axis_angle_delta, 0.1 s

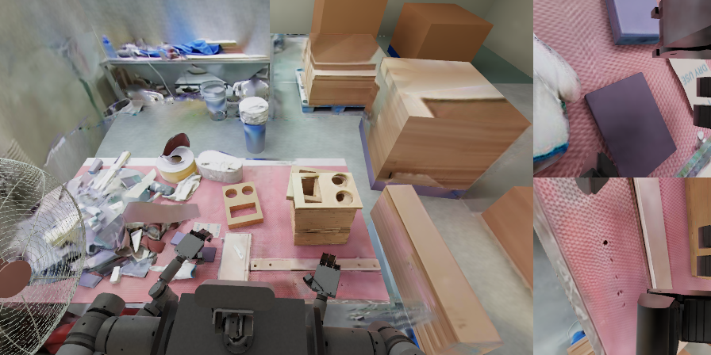R 315 -303 111, 24 -5 -97, -63 75 -20, 103, tips -60 -37 150, -92 -155 147, -67 -173 144, -6 -90 64. L 432 279 55, -2 -7 -100, 100 6 -2, 95, tips -59 62 142, -80 168 130, -58 194 128, -11 105 32. Camera -100 -66 1216, 67 3 -74, 5 -100 1

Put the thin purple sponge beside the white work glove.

right position: 0.0 -0.2 0.0; rotation: 0.55 0.02 0.84 0.3; gripper: 10.6; thumb: 0.0 -0.1 0.0; index: 0.0 0.0 0.0; middle: 0.0 0.0 0.0; ring: 0.0 0.0 0.0
left position: 0.0 0.0 1.3; rotation: -0.88 0.47 -0.12 0.2; gripper: 10.0; thumb: 0.0 0.0 0.0; index: 0.0 -0.1 0.0; middle: 0.0 -0.1 0.0; ring: 0.0 0.0 0.1
